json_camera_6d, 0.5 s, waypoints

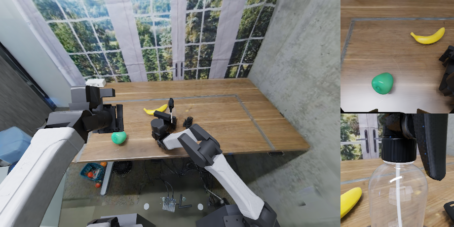R 10 34 829, 43 -64 64, 90 27 -34, 59. L -229 60 524, -5 -3 100, 100 -5 5, 60. Camera 637, 0 -69 -72
{"right": {"position": [0.010, 0.034, 0.829], "rotation": [-0.046, -0.719, -0.693, 0.901, 0.270, -0.341], "gripper": 0.059}, "left": {"position": [-0.229, 0.060, 0.524], "rotation": [-0.051, -0.998, -0.029, 0.997, -0.053, 0.053], "gripper": 0.060}}

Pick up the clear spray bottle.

{"right": {"position": [-0.034, -0.001, 0.772], "rotation": [0.042, -0.651, -0.758, 0.998, 0.058, 0.006], "gripper": 0.018}, "left": {"position": [-0.229, 0.061, 0.524], "rotation": [-0.051, -0.998, -0.028, 0.997, -0.053, 0.053], "gripper": 0.060}}
